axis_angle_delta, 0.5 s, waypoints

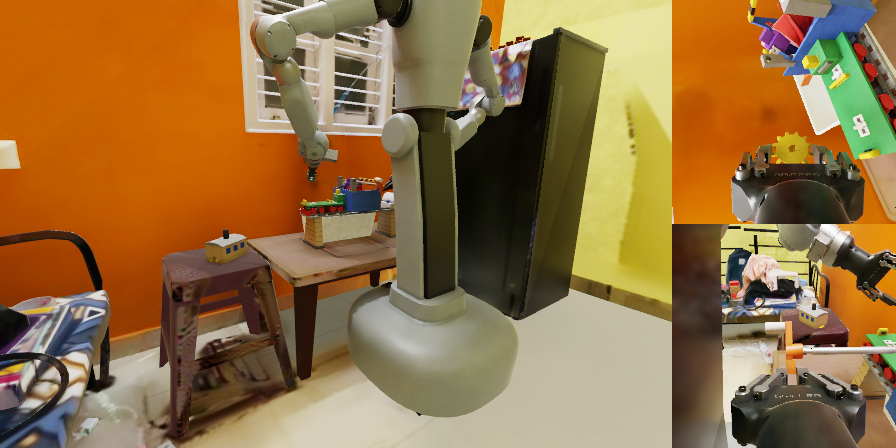R 126 55 280, 3 90 -43, 100 -4 -1, 12. L 408 224 316, 80 -40 -45, -34 32 -88, 54. Camera -814 885 450, 81 -53 -25, -54 -84 1

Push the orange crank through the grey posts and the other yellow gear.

right position: 0.0 0.0 0.0; gripper: 0.0
left position: 1.3 -2.6 1.3; rotation: 0.76 -0.21 -0.61 7.8; gripper: 1.3
